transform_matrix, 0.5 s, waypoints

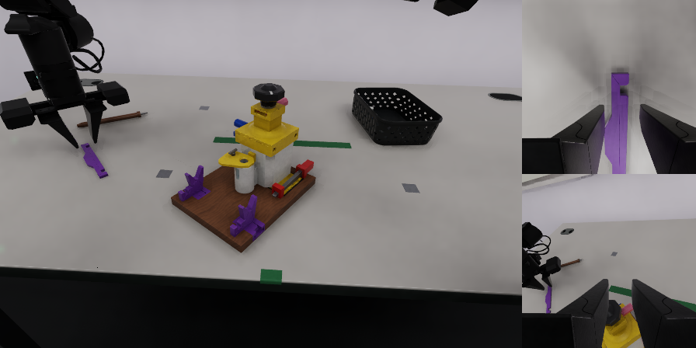R 241 -73 291, 79 48 -37, 40 -87 -28, 21. L 345 345 27, 0 0 -100, 66 -75 0, 30. Camera -110 -2 301, 80 2 -60, 4 -100 2
right matrix: 0.463 0.396 0.793 0.241 -0.078 -0.873 0.482 -0.073 0.883 -0.285 -0.373 0.291; gripper: 0.021
left matrix: 0.752 0.660 -0.002 0.345 0.660 -0.752 0.000 0.345 -0.002 -0.002 -1.000 0.027; gripper: 0.030

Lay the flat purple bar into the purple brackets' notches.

right matrix: 0.462 0.396 0.794 0.241 -0.079 -0.873 0.481 -0.073 0.883 -0.285 -0.372 0.291; gripper: 0.020
left matrix: 0.751 0.661 -0.005 0.344 0.661 -0.751 0.000 0.345 -0.004 -0.003 -1.000 0.011
